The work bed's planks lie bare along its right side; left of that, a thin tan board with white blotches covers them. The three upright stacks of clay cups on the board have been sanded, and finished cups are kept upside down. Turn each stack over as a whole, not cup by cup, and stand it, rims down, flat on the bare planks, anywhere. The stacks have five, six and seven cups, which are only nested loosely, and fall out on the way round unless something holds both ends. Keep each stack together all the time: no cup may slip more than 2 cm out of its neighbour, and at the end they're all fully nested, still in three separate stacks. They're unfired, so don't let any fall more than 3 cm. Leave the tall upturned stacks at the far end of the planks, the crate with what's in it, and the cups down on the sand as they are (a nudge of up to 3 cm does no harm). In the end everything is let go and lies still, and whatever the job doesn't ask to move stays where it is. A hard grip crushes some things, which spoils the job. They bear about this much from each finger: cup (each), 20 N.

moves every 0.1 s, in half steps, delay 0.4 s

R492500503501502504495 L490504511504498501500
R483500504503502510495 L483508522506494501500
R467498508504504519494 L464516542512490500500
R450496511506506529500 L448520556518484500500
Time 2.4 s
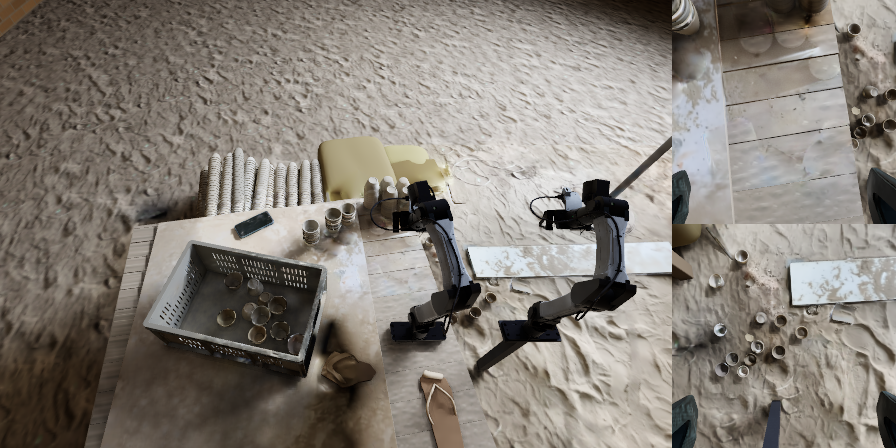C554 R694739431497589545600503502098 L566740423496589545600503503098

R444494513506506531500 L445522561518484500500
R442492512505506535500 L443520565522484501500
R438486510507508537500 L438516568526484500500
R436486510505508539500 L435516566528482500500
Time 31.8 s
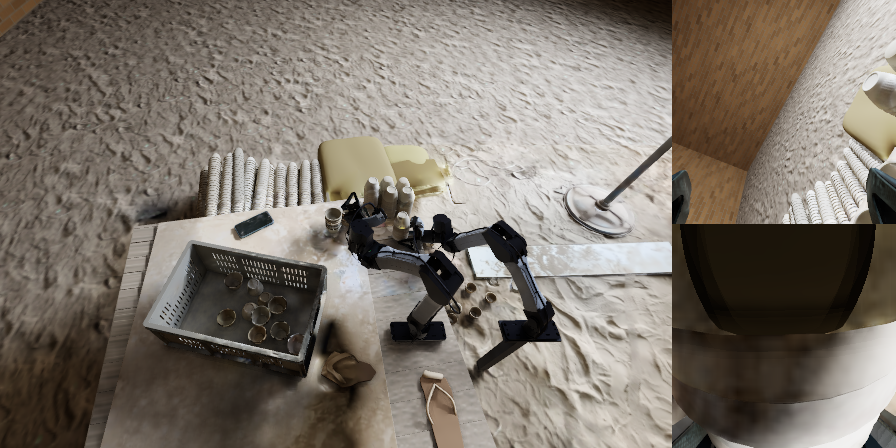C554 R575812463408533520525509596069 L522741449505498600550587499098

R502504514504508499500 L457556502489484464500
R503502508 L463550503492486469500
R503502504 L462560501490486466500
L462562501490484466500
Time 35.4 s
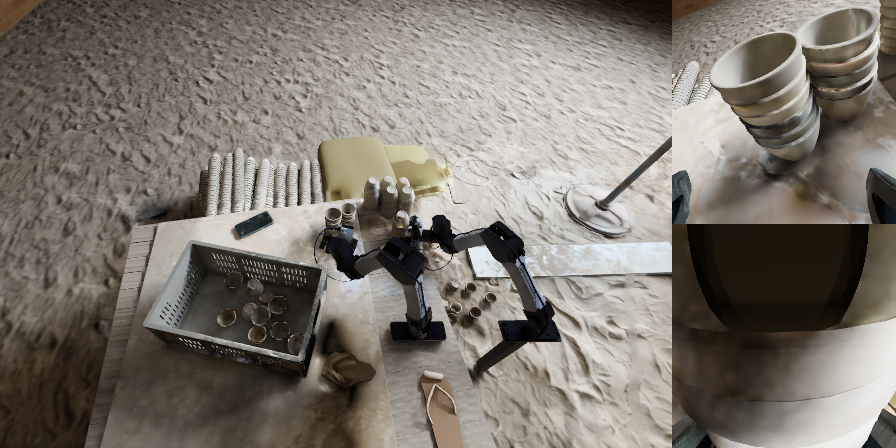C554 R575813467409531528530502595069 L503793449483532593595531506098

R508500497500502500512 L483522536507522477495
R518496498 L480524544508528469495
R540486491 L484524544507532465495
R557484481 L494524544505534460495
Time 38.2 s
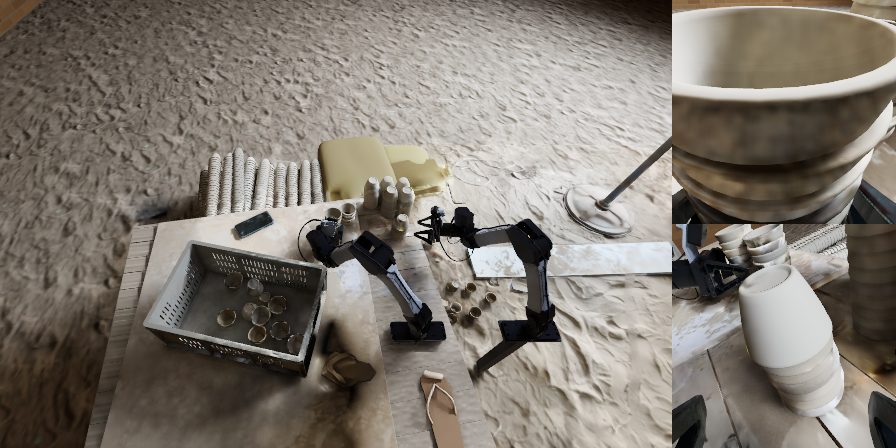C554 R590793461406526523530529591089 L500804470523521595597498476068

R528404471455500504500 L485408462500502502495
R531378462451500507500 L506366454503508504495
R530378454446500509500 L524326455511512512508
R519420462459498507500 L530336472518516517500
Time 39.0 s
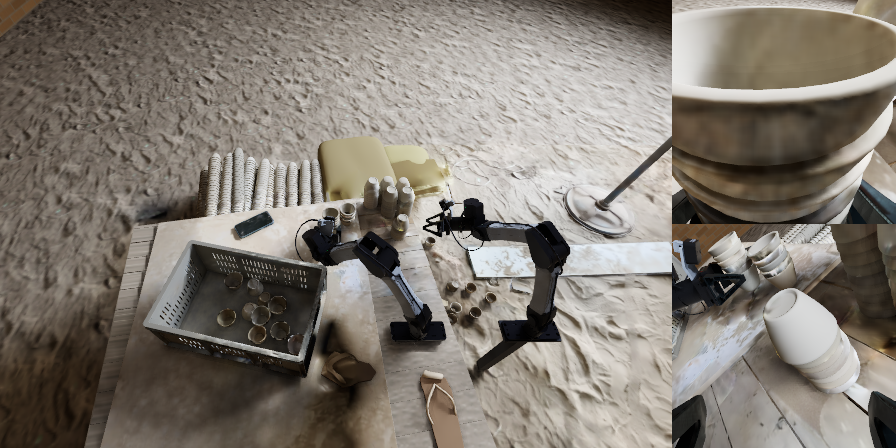C554 R597780458407531519534554577089 L499795464522526594598493479068

R513418463472496510500 L584378493526526520500
R516422460468496510500 L590378490528526520500
R512426467477496509500 L578386490526524520500
R513424465477498509500 L582384491529526522500
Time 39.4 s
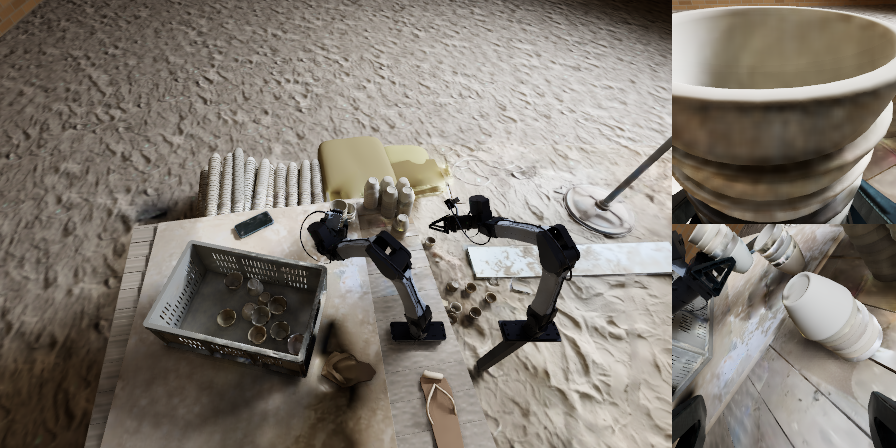C554 R600775454407535514536570562089 L506782463527522594596498472068

R513422461475498509500 L586386489531526522500
R518418456471498508500 L597386485531528522500
R513424463479498509500 L584392487531526522500
R513424461477498509500 L585390485531526522500
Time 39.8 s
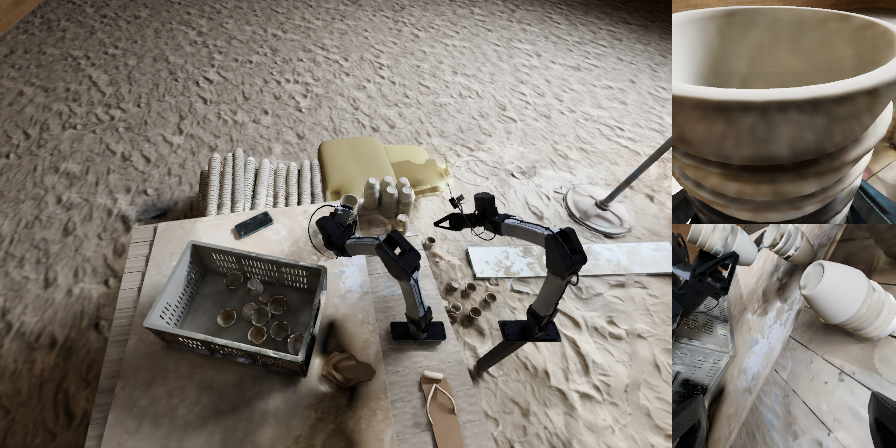C554 R603770451407535510535579550089 L516775464534519592594502465068

R514428457473498508500 L588394480533526523500
R518424454470498510500 L600396477534526521500
R515428462479498509500 L586402479532524520500
R514426459477498509500 L588402476532526520500
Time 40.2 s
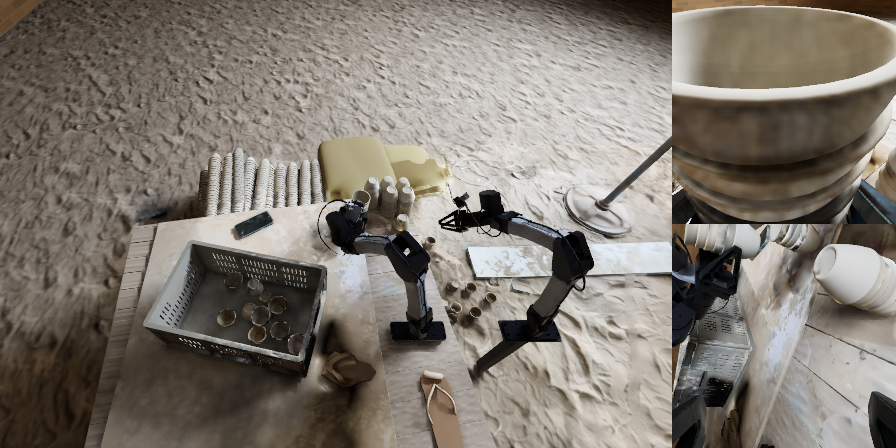C554 R606764447407535507535585538089 L526768465541516590590508458068

R514426455475498509500 L587404471534524521500
R517424450470498510500 L598406465534526521500
R516430458479496509500 L585414469530524518500
R516428456476496511500 L585414467532524520500
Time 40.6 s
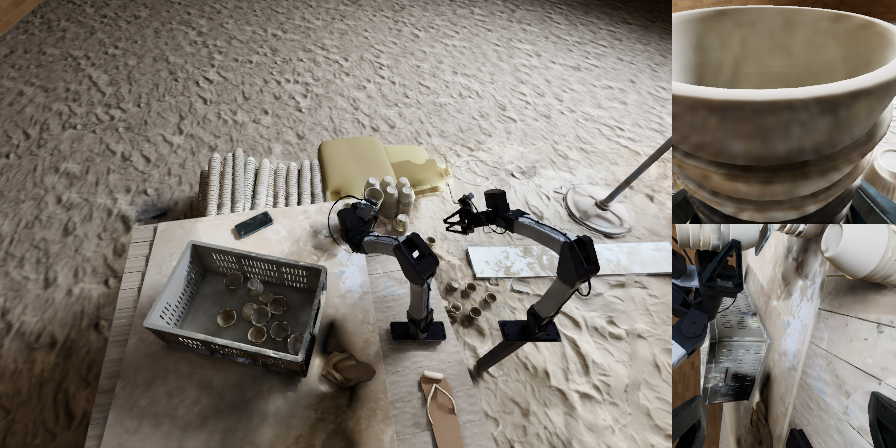C554 R608760443407535504535590524089 L537762464548511587586514451068

R514430453474498511500 L586418461532524520500
R517428448470498510500 L599422457532524518500
R514432453477498509500 L582426461530522516500
R514432453477498509500 L581428456532522516500
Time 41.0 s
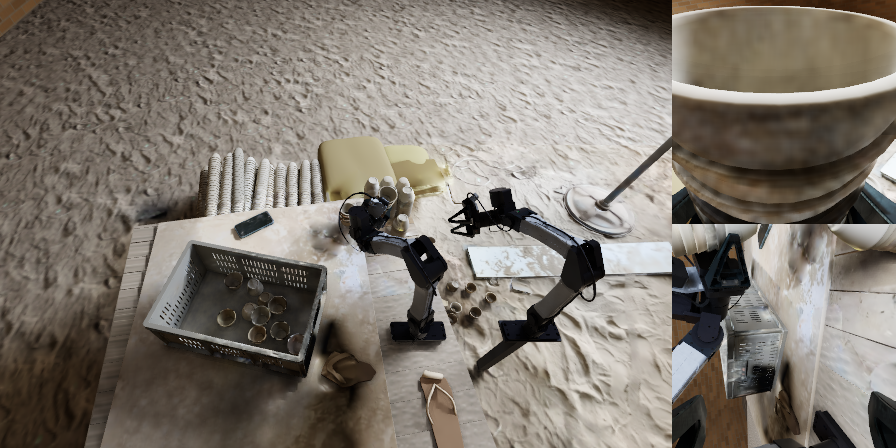C554 R611755439406535501535593511089 L549757463556507583580520444068

R517434452473498508500 L581430452532522516500
R519430446471498508500 L590430448534522517500
R514434453477496509500 L579432454532520516500
R515434450477496509500 L575434450532520516500
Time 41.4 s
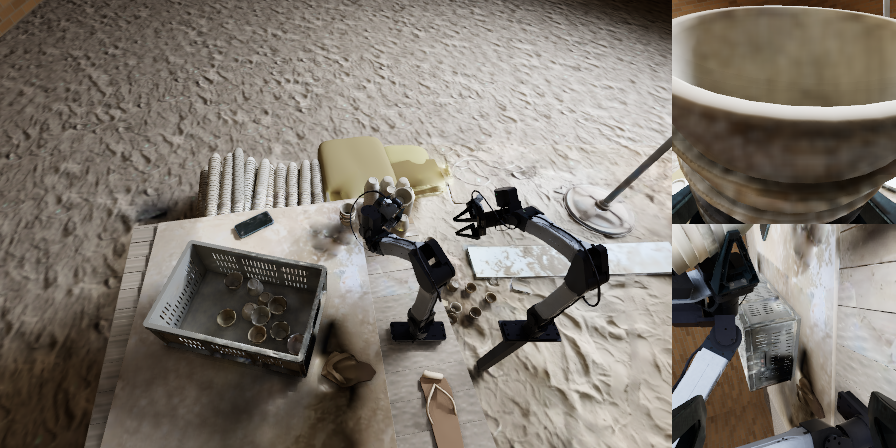C554 R613750435406533498533594497089 L560752460564503577574527438068

R515434448472498510500 L574440445532518516500
R520432444468498510500 L585444437532520514500
R515436452477498509500 L570448445530518514500
R515436450477498509500 L566448442531516512500
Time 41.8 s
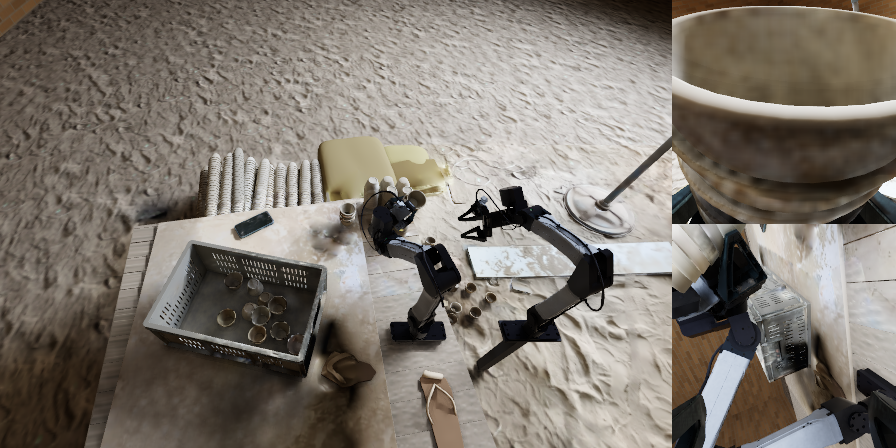C554 R616746430405532495533593483089 L572749456571499570566534433068

R515438448473498508500 L565452440531516512500
R518434442468498510500 L576454430531518510500
R515438450477498509500 L563454440529516510500
R515438448475496509500 L559456437531514508500
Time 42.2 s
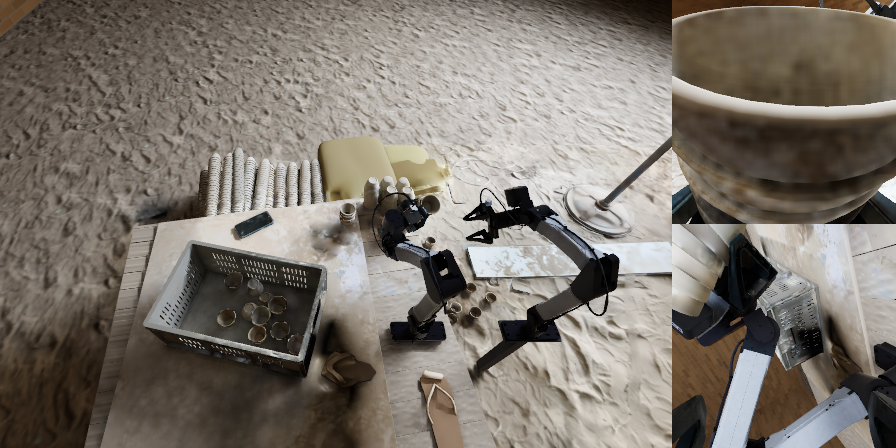C554 R618742426405531493531590469089 L583746450579497561557541429068

R517438448473496508500 L557462433531514508500
R520436444468498510500 L567466424531516506500
R515444448475498509500 L553464435529514506500
R515442446475498509500 L547462436529512506500
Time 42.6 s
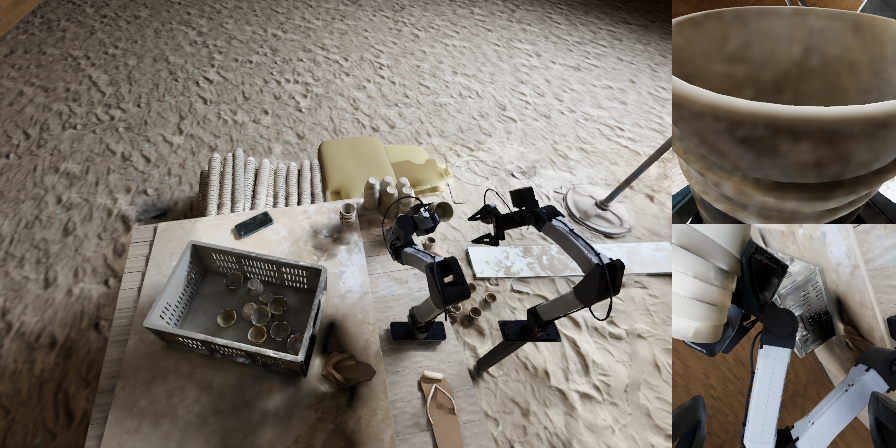C554 R620738421405529490530585456089 L593744443585494552548548427068

R513446449475496509500 L541468439526510503500
R515446452477496509500 L541472437524510503500
R512448453479496509500 L536472442524508501500
R512450455483496510500 L526474453522504501500
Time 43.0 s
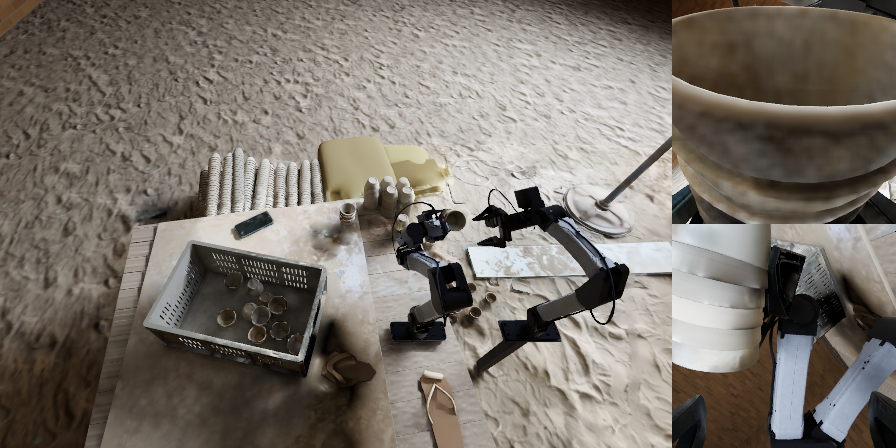C554 R622734417404527488529578444089 L602743434590493542539556426068

R509454461487496510500 L519476464518500498500
R509454465491496509500 L514476470514500498500
R509456467491496509500 L512476473514498498500
R509456467493496509500 L511478475512498498500
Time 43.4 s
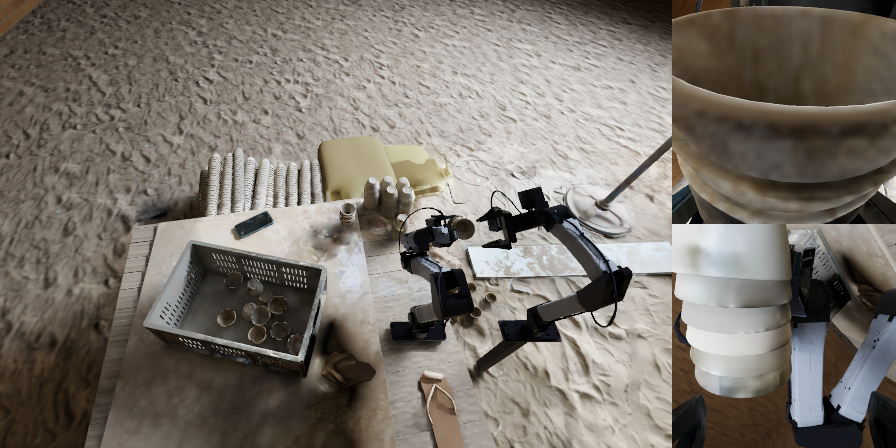C554 R624732413404525486528570435089 L608742427594492534531562428068

R509458465493496509500 L511480475512498498500
R509458465493496509500 L511480475512498498500
R509458465493496509500 L511482477513498496500
R508460469495496509500 L507482481513496496500
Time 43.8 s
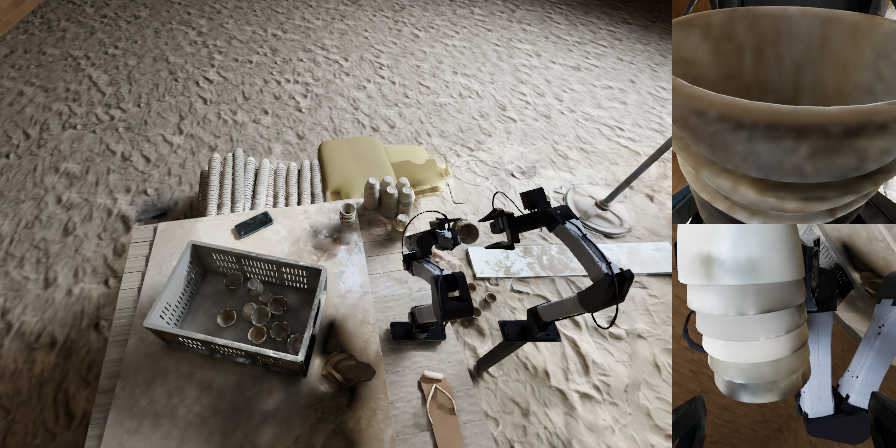C554 R624730411404524485527566430089 L611741423595492530528565429068

R506462473499496510500 L504480486511496495500
R505464474501496508500 L501480492509494495500
R503464476503496508500 L499480494507494495500
R503466478503496508500 L499482496505494495500
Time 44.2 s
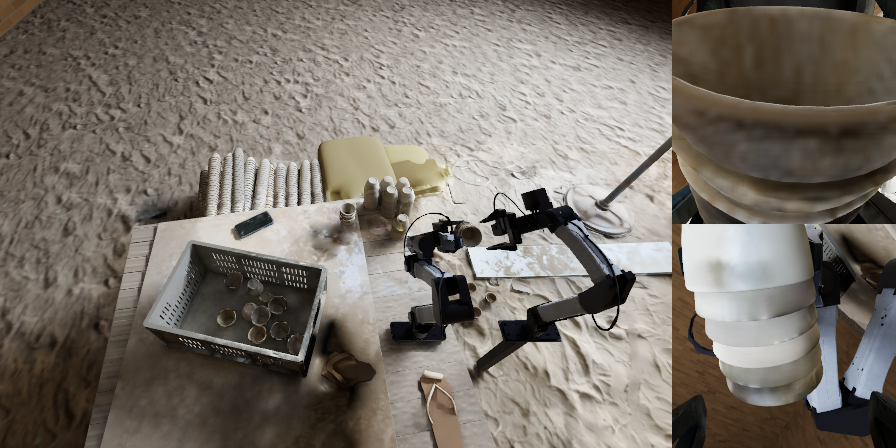C554 R625729410404523484527563427089 L613741421596492528526566430068

R503466478503496508500 L499482496505494495500
R503470480503496508500 L499484496505492495500
R502480486501496506500 L498486500505492495500
R501492492 L497488504503494494500
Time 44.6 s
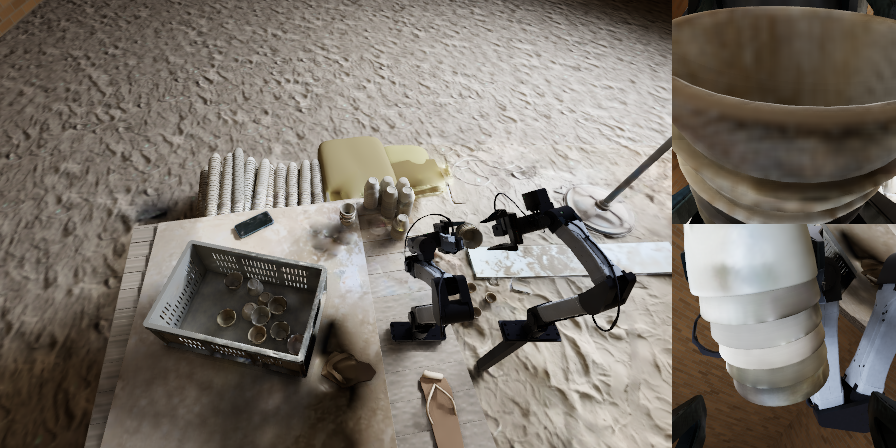C554 R625729409404523484527562426089 L613741420596492527525568431068

L497496510501494496500
R500504502 L499500510
R499504504 L499502508
R499504504
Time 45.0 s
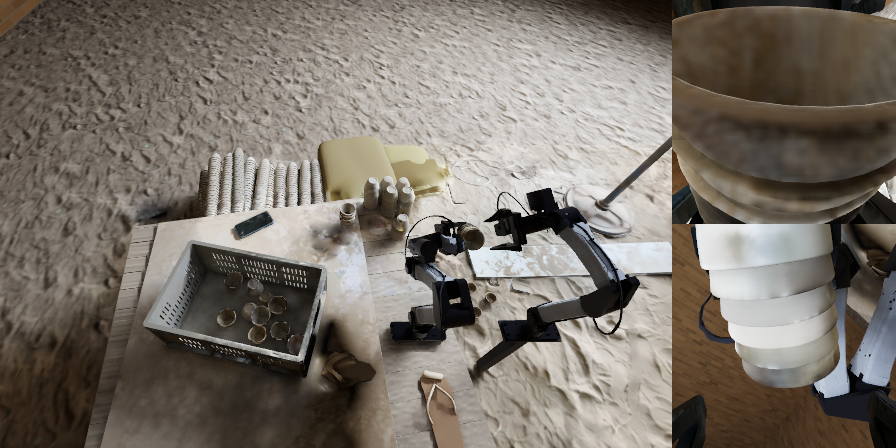C554 R626724407403519483525564427089 L613739418596490527526569433068

R499504504
R499504504
R499504504
R499502504
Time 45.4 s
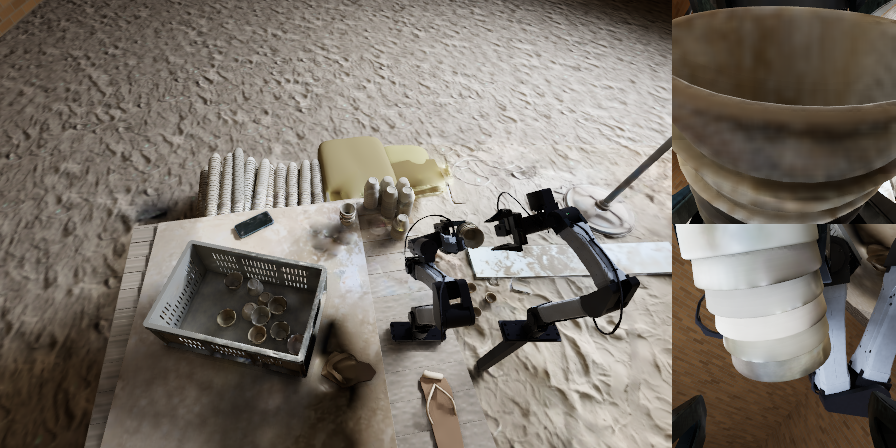C554 R626724406403519483525563427089 L613739419595488530529568433068

R499502504
L501498496
L501498496
hold
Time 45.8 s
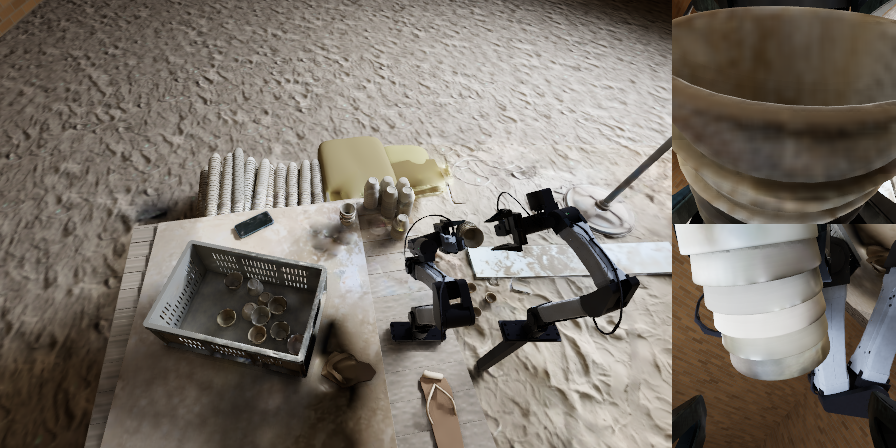C554 R626724406403519482525564427089 L613739420595488530530568433068

hold
hold
hold
R490502499500496500495
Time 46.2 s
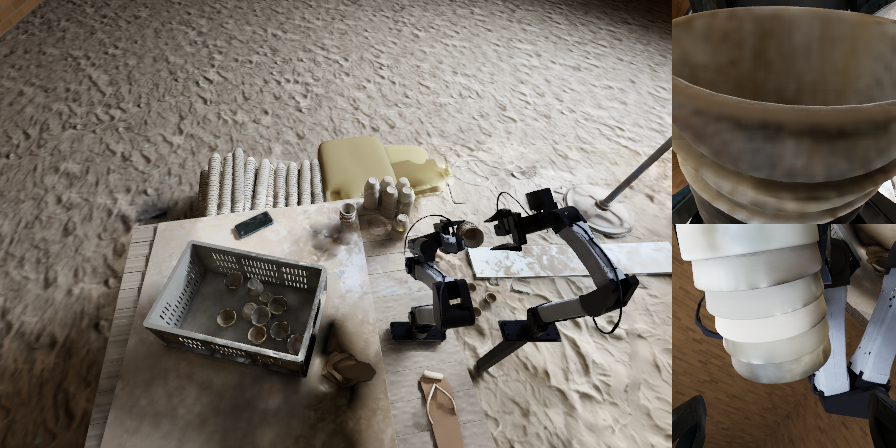C554 R626724406403519482526564427089 L613739419595488530530569433068

R482504498500492500495
R466506495500484500500
R453508492502476500500
R447508489502472500500
R448510485502472500500
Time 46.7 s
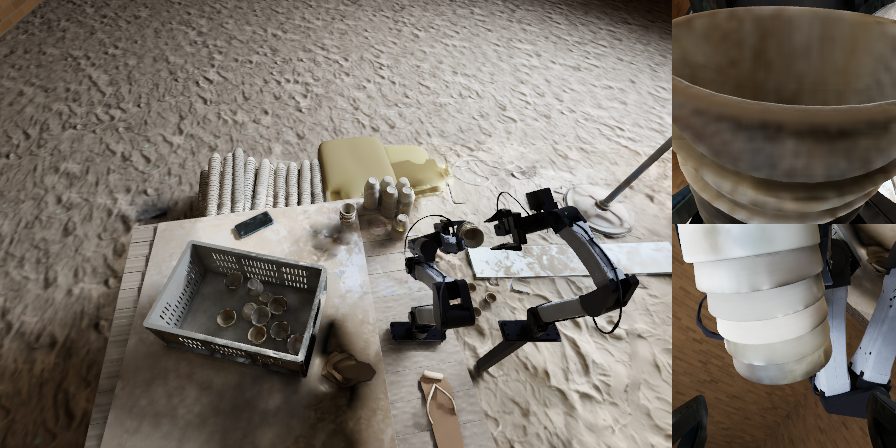C554 R625724407403519482526563427086 L613739419595488530530569434068

R462506485502478500500
R472504482500482502500
R486500484500488502495
R492500485500492502495
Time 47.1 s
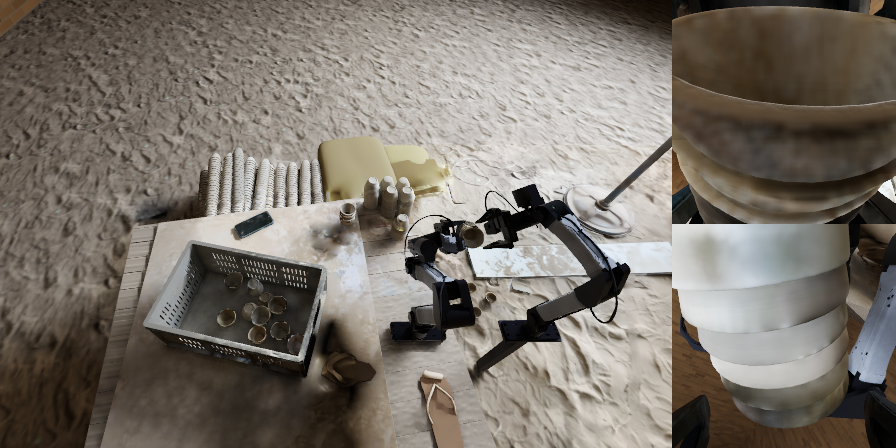C554 R618726407406519472534563430085 L613739419595488530530569433068

R496500487498494502494
R497500490498496502494
R495498489498496502494
R495498491498496502494
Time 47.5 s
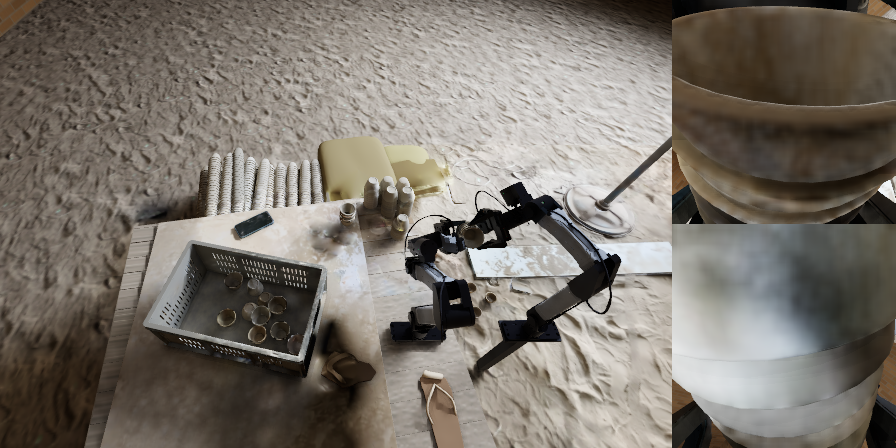C554 R614727407408520465539564434082 L613739419595489530529569433068

R497498492498496502494
R499500496498498502494
hold
hold
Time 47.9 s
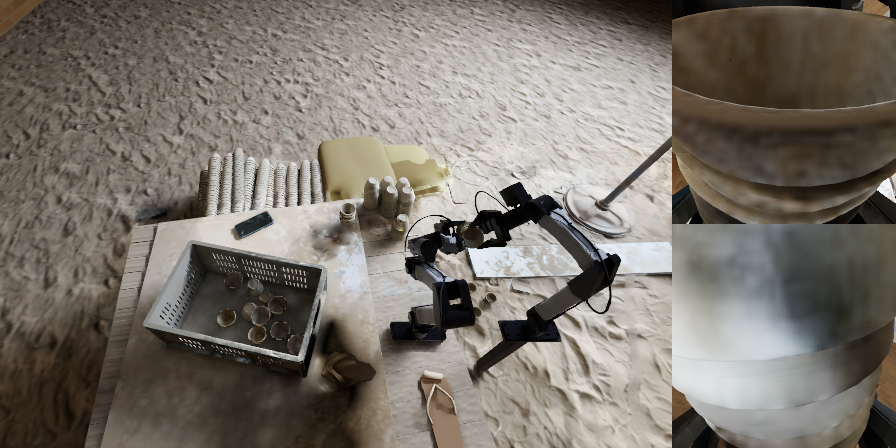C554 R614727406409520464540564434074 L613739419595489530529569433068

hold
hold
R498500500506500501500 L499498504504500501500
R498500500510498503500 L497494506510500503500
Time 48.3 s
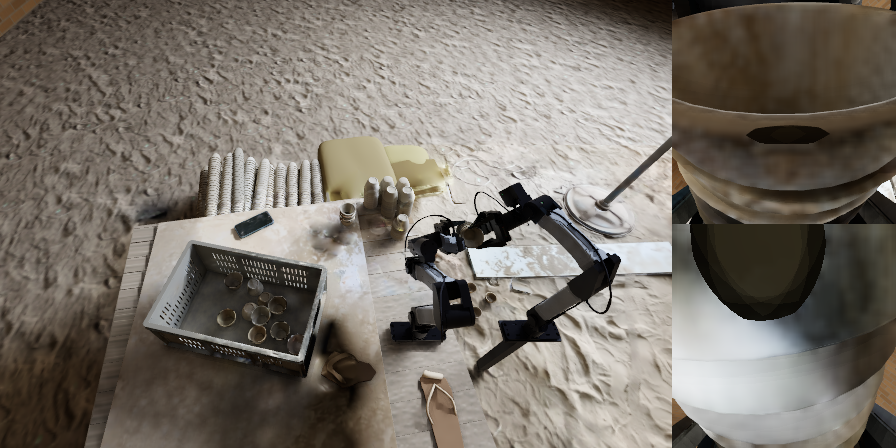C554 R614726405409519463540564434069 L613739419595489530529569433068

R500500500525496507495 L494484511523498507500
R500498500539496509507 L492476517537496511500
R500498500549494513500 L491468521548494515500
R500498502557494514500 L489462523556490516500
R502500502563494514500 L489460523560490516500
R501502504565494513500 L491458523560490516500
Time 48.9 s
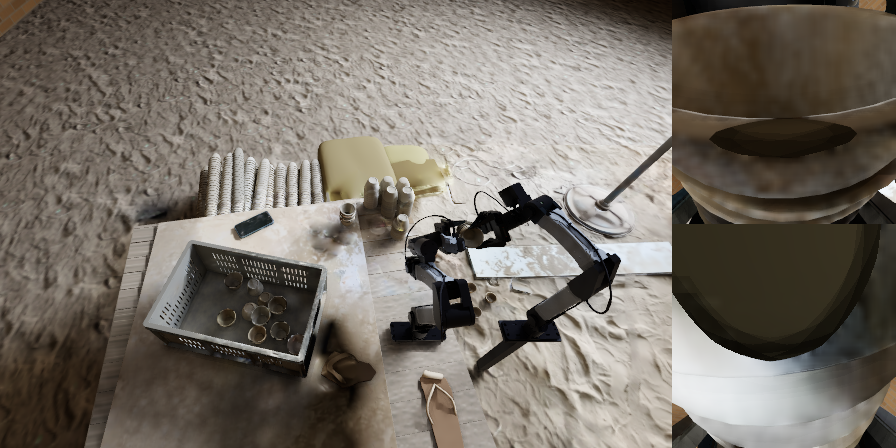C554 R613726405409519463539568438069 L613738419595489529528572437068

R501506508567496513500 L491460523560490516500
R500508512569496511500 L491462523560490516500
R500510516569496511500 L489464521558490516500
R500512518569496511500 L489464521558490516500
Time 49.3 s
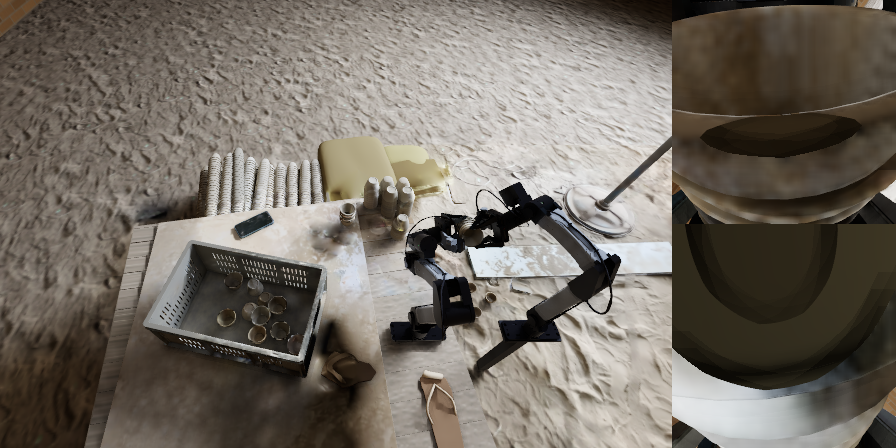C554 R613725405409518463535582455069 L612733421595489529523587457068

R499512520571498512500 L491464519558490516500
R499512524571498512500 L491464519560490516500
R499512526571498514500 L492466517558490516500
R498512528571498514500 L492466517558490516500
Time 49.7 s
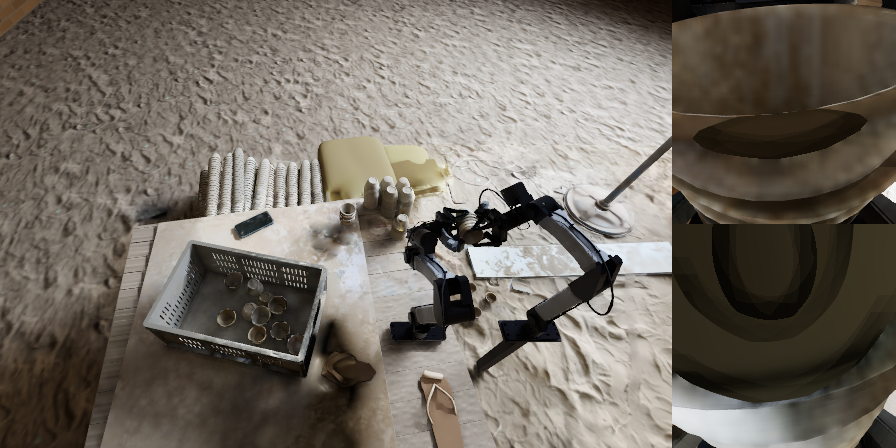C554 R613724406409520464528594480069 L610728423595488530517597485068

R498512530571498514500 L492468515559490514500
R498508532571498514500 L494466515559490514500
R497506534573498514500 L494466513559490514500
R499502536573498516500 L494464511561488514500
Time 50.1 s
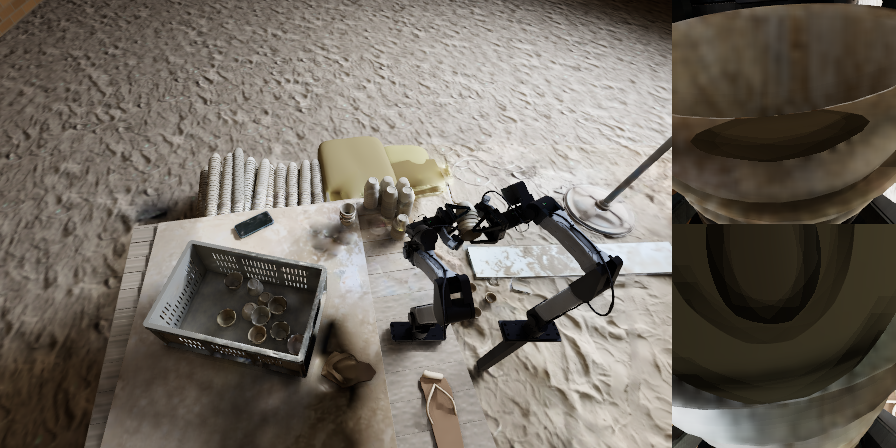C554 R612724407408521466520598508069 L609722425594487530509599513068

R497500538573498516500 L494466511561488514500
R497500540573498516500 L494468511559488514500
R497496540572498518500 L494468511557488514500
R496494542572496518500 L495470509557488514500
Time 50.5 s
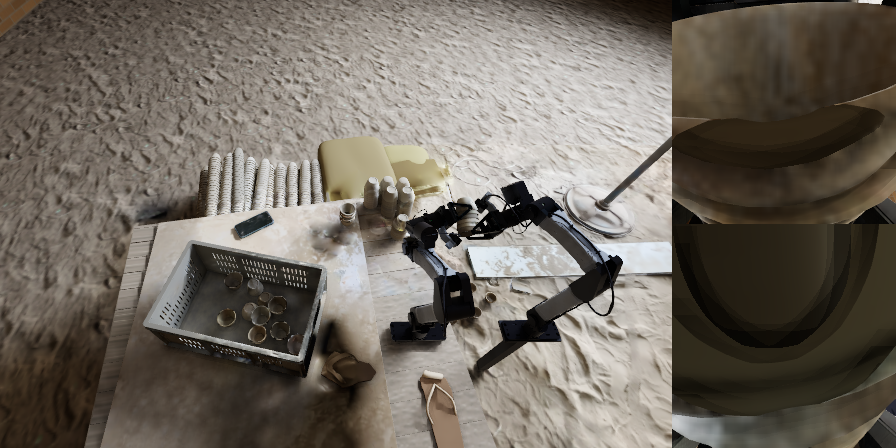C554 R612725409408523468511593534069 L608718425594487530500592540068

R496492542572496518500 L495470509557488514500
R496490542572496518500 L495470509557488512500
R496486544572496520500 L495470507557488512500
R496484544572496520500 L495470507555488511500
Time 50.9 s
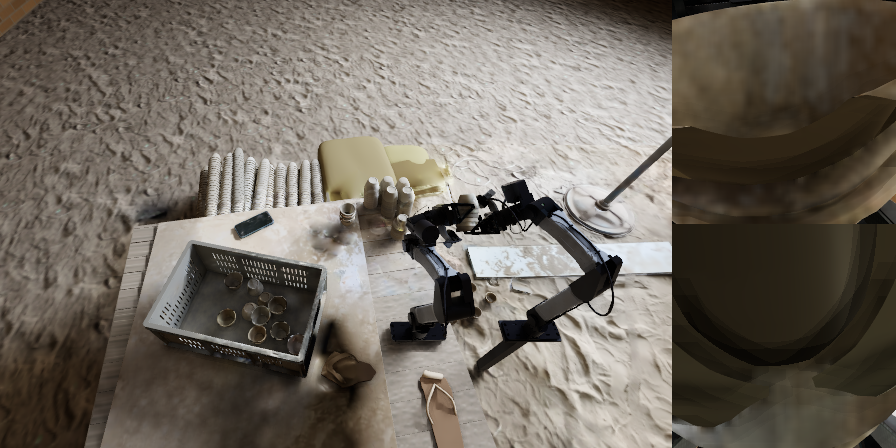C554 R611725411407524471502581559069 L608713425594485530491575565068

R494482544572496520500 L495472507555488511500
R496480542568496517500 L497474508551488511500
R497480536557498514500 L497480510539490507500
R497476536557498514500 L497480508540490505500
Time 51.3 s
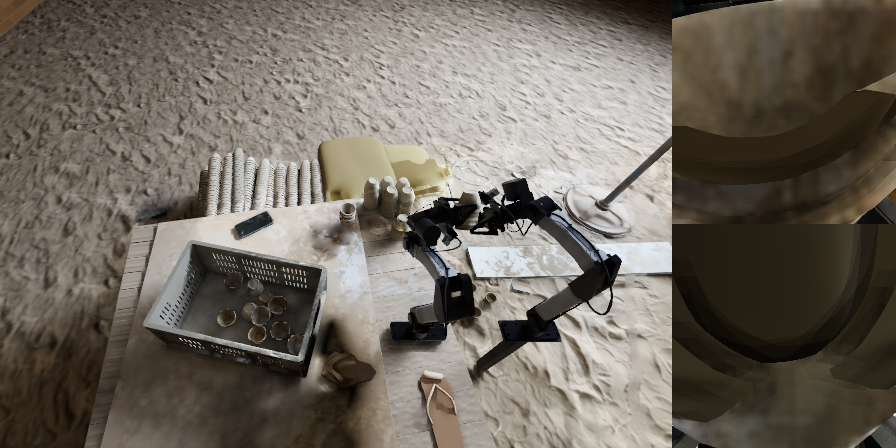C554 R610724414407524473493561579069 L608709424594484530483553583068

R497472536559498514500 L497476506542488506500
R498470532555498513500 L497476506538488505500
R498470528549498513500 L497478506532490502500
R501472522535500509500 L497484510518494500500
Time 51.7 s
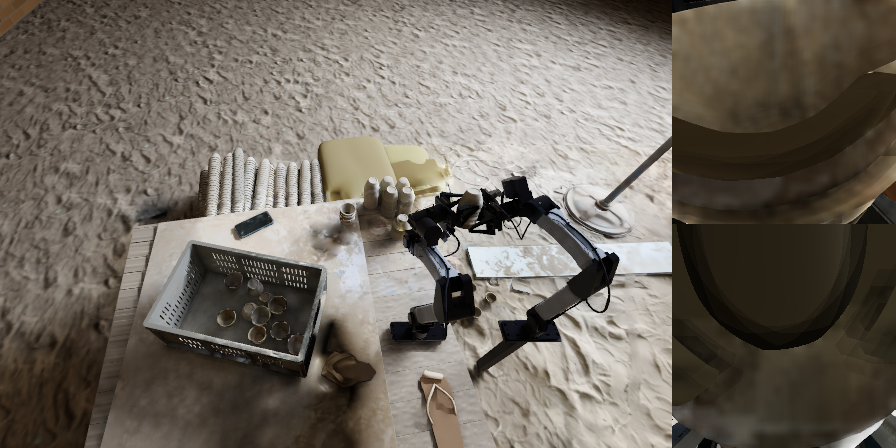C554 R610724417406523475486540591069 L608706423594484529477530592068

R501476520525502507500 L496490512508496497500
R502478516520504505500 L496492514503496496500
R502480514516504504500 L496496514
R502480514514504504500 L496496514
